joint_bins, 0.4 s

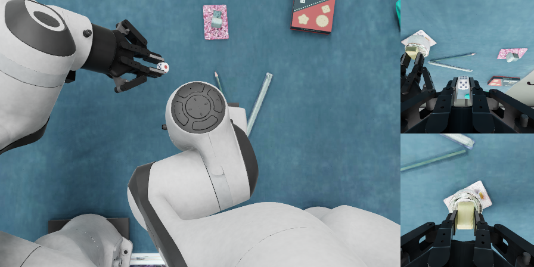R joints -29 -16 90 -162 45 156 65, 221 24 69, 0 1 -100, -100 3 0, 23. L joints -22 -11 17 -159 -62 131 -89, 352 94 166, -2 -71 -70, 100 -2 0, 16. Camera 122 37 869, 14 -4 -99, -3 -100 4

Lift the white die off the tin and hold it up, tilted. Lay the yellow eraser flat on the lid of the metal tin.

128 125 129 129 132 126 125 0 128 126 128 127 129 128 128 0
